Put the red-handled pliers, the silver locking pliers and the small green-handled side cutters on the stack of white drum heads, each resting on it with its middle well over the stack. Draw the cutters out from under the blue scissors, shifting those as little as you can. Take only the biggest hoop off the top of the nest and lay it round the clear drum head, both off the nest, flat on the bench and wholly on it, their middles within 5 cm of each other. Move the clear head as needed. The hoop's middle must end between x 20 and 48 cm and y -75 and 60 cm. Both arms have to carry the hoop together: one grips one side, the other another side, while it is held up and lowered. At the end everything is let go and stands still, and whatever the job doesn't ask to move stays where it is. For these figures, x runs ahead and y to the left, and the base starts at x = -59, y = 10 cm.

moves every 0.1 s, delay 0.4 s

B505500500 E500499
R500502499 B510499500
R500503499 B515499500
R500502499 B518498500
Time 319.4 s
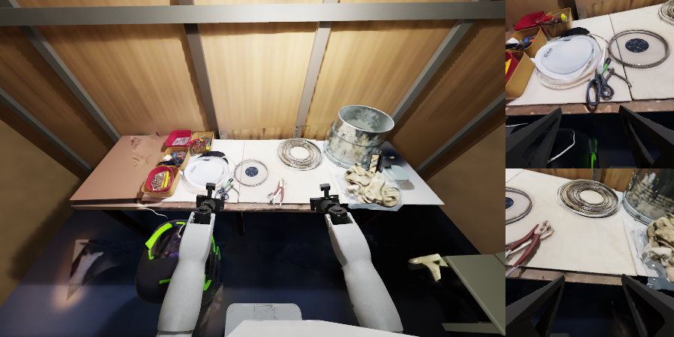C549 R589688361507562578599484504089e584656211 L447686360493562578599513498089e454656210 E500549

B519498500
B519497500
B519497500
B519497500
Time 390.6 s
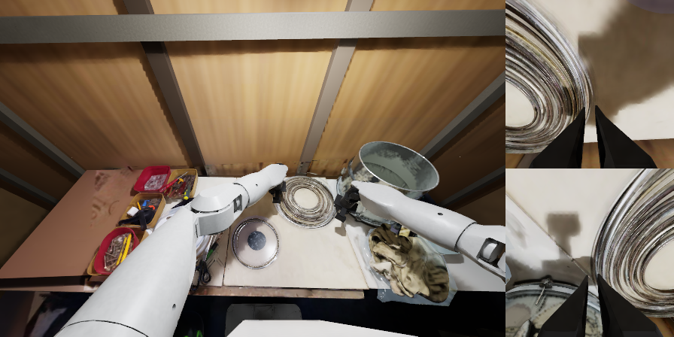C549 R617707350501600501420500560015e649602260 L533707378500600500400500509015e473609299 E500549

R496511501 L504510499
R496511500 L506508498
R498510500 L503509499
R500509500 L501511498
R499507499 L501508498
R499507499 L501506499
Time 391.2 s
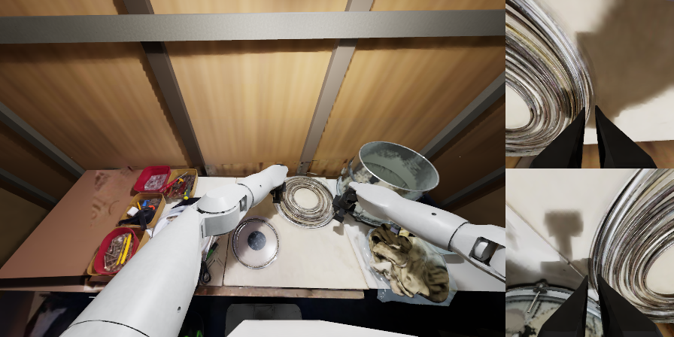C549 R616711351501600501420500560015e647604261 L535710379501600501400501510015e477610298 E500549

R500507500 L501506499
R500508500 L500508499
R500507499 L501508498
R498505499499500501486 L501505498500500500485
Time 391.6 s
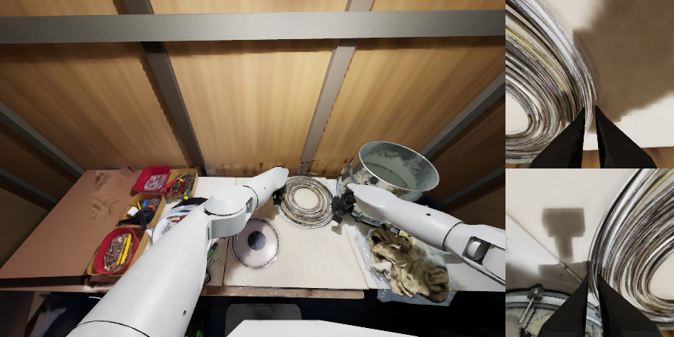C549 R616714351501600501420500560015e646605262 L535713379500600501400500510015e482610297 E500549

R498502499499500501486 L502502499500500500485
L499501499500500500495
R499501499500500500495 L499501500500499500495
R499501498500500500495 L500501500500499500495e502503498
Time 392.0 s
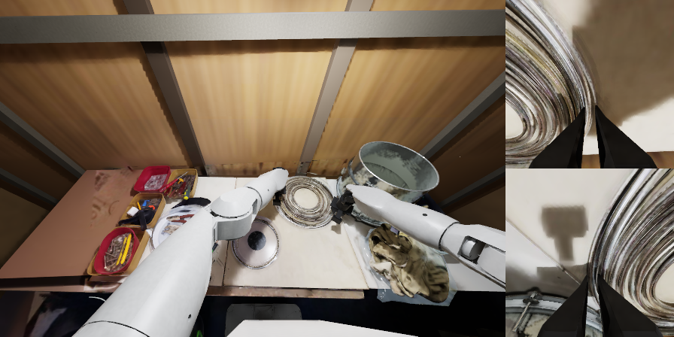C549 R616716351501600501420500560005e645606262 L535715379500600501400500510006e485610296 E500549

hold
L499502499
hold
hold
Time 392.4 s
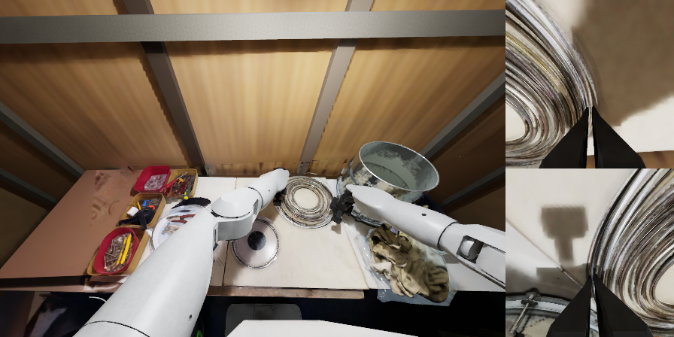C549 R616716351501600501420500560006e645606262 L535715379499600501401499511005e485611295 E500549

hold
R500495499 L500496500
R500490499 L499491499
R498486500 L500486500
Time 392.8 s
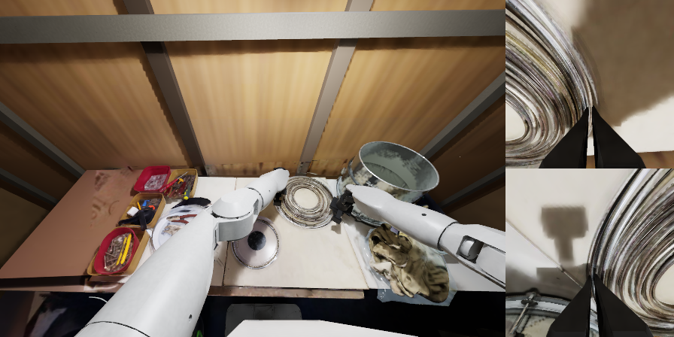C549 R616716351501600501420500560006e645606262 L535715379499600501401499511005e485611295 E500549

R498483504 L499484503
R499482505 L500483504
R499481506 L500482505
R499485507 L500486506
R499491507 L500491506
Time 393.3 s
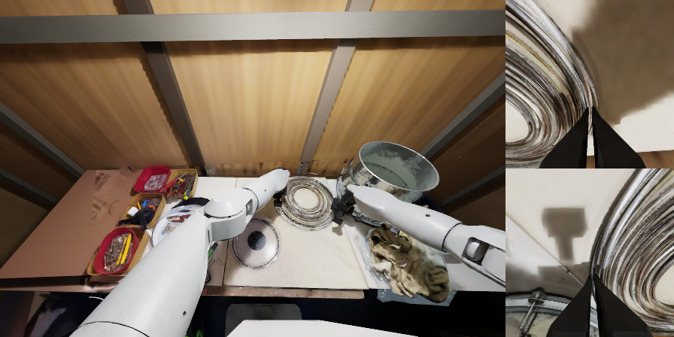C549 R616714349502600499420502560006e647605261 L535714376498600499401498510005e480612296 E500549

R499495506 L500495505
R499495505 L499496505
R500495505 L500496505
R499495505 L500496505
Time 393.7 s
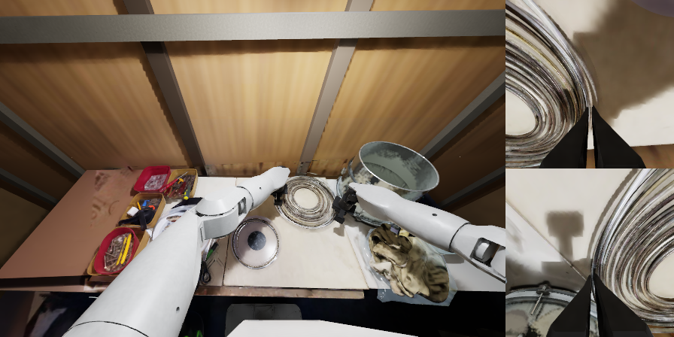C549 R616710349502600499420502560006e648603260 L535710376499600499401499510005e476611297 E500549

R498496505 L500496504
R499497504 L499497503
R499498502 L500498502
hold
hold
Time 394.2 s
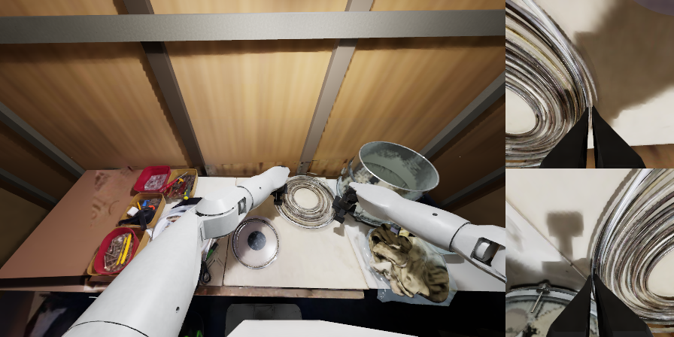C549 R616709350502600500420502560006e648603260 L535710376499600499401499510005e476611297 E500549

hold
R490499494500499501495 L490499489500498500496
R481498487500497500495 L479498478500497500496
R481498486500497500495 L478500478499497498496e448506499
R479501484499496500495 L473502475499496498496e448504497
R478502482499496501495 L472501473499496499496
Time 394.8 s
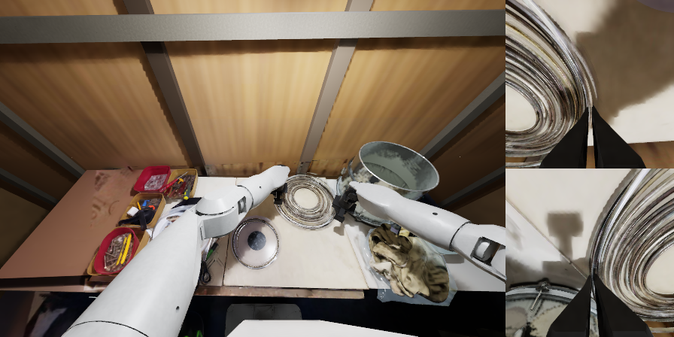C549 R616708350502600500420501560006e649603260 L534708377498600501401498510005e471611297 E500549

R481502484499497500495 L478500479
R482502484500497500495 L479502478499497499496
R481502482500496499495 L476502474500496500496
R481503482499496500495 L479501475499496499496
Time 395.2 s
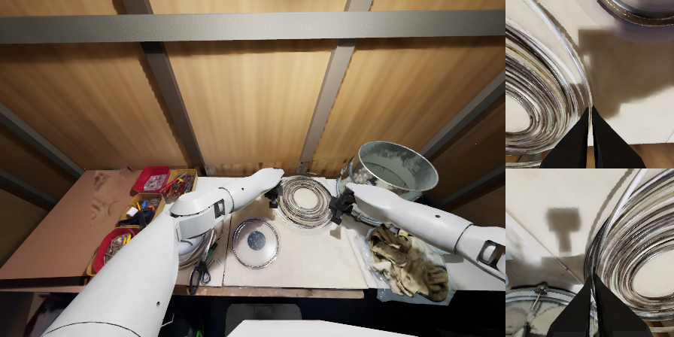C549 R607707345501600501417500556006e650602259 L525706368499600501400499505005e455613296 E500549

R479504481499496500495 L476503474499496499496e465499490
R478504481499496499495 L474502474499496500496e464499489
R478503482499496500495 L476502475499497500496
R477503484500496500495 L475502475499497500496
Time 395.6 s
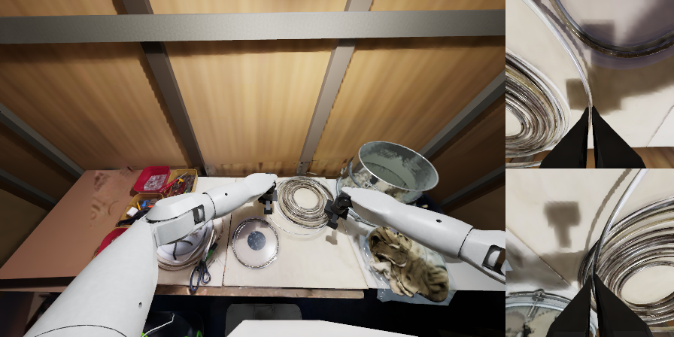C549 R600706340500600501415500553006e650603257 L517706360499600501400499502005e440614293 E500549

R477503483500496499495 L474502472500496500496
R478503483500496499495 L475502473500496500496
R476504481499496500495 L474503474499496499496
R476505480499496500495 L474503472499497499496
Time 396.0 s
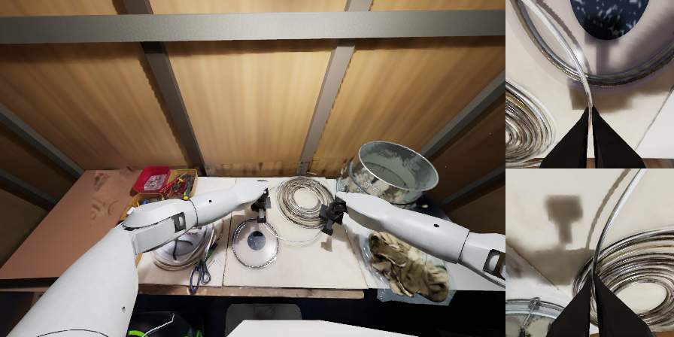C549 R592706335500600501413500549006e650604257 L508707350499600500400499497005e427614288 E500549

R479505481499496499495 L477502474499497500496
R477504481499496499495 L474502474499496500496
R476503482500496500495e494511496 L474503472500496500496
R477503483500496500495e494511496 L476503473500496500496
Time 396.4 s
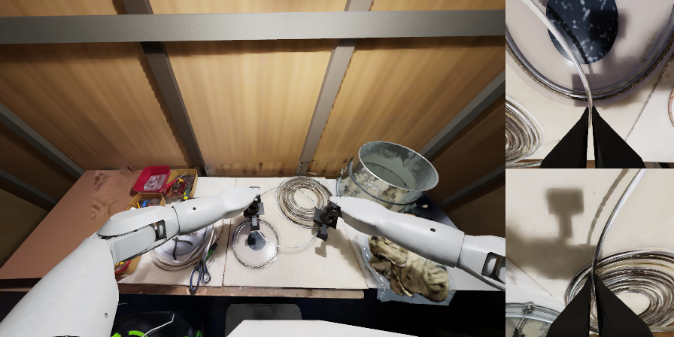C549 R583706329500600501410500545006e649605256 L499707341499600501400499492005e416614282 E500549

R476505480499496500495 L473503473499497500496
R475504481499496500495 L474503471499497500496
R477503484500496500495 L475503474500496500496
R476503483500496500495 L474503473499496500496
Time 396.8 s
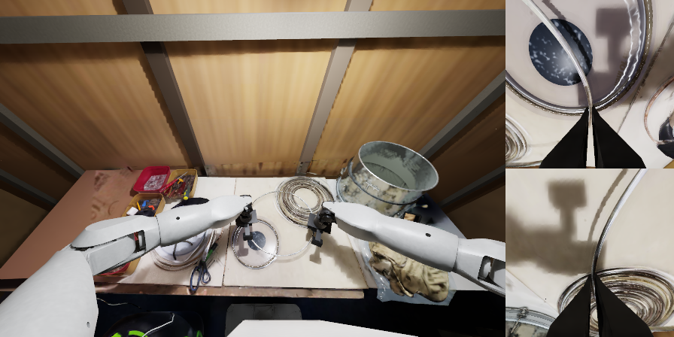C549 R575707323501600501408500540006e647608256 L490707330500600501401500487005e405613275 E500549

R475503481500496499495 L475503471499496500496
R477504482500496499495 L476503474500497500496e479497476
R476506482500496500495 L475505474500497500496e479497475
R478508482499496500495 L478506474499497500496
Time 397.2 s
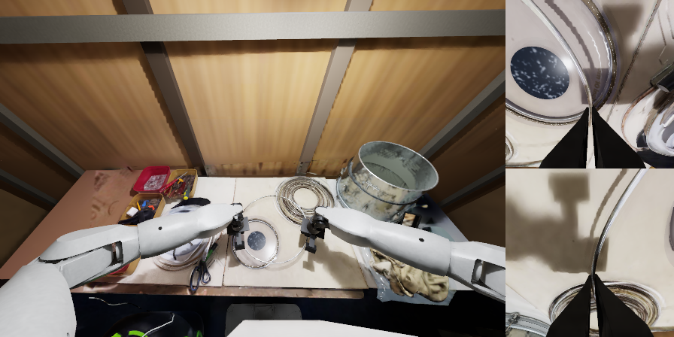C549 R566707318500600501407500536006e645611256 L481707321499600500402500482005e396610267 E500549

R483507484499497500495 L482507478499497500496
R486509488 L486509484
R489511491500498499495 L489511488
R490512492 L490511488500499500496
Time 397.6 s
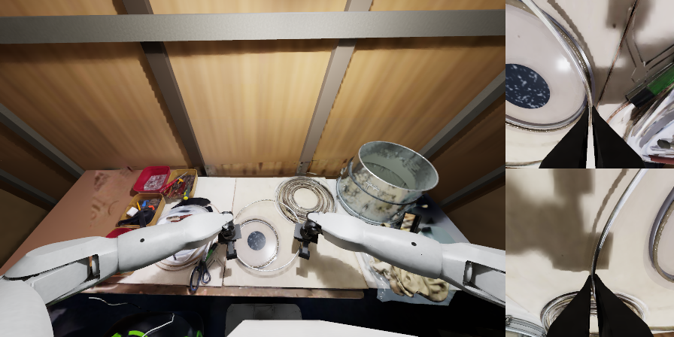C549 R557708312500600501405500531006e642614257 L472708311500600500403500478005e389609260 E500549

R492509493 L493508491
R496510493 L496508495
R498511494 L498509496
R498511495 L498510496
